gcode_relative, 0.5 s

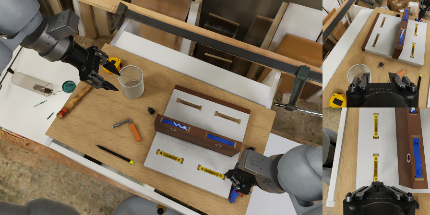R 314 -124 441, -1 26 -96, 100 7 0, 0. L 400 261 573, 20 -49 -85, -93 -38 0, 47. Camera 167 18 1161, 34 15 -93, 42 -91 0

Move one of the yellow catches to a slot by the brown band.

T1 G91 G1 X-1.6 Y9.0 Z-24.1 A0.2 B0.2 C0.3 S0.0
T2 G91 G1 X0.0 Y0.0 Z0.0 A0.0 B0.0 C0.0 S47.6
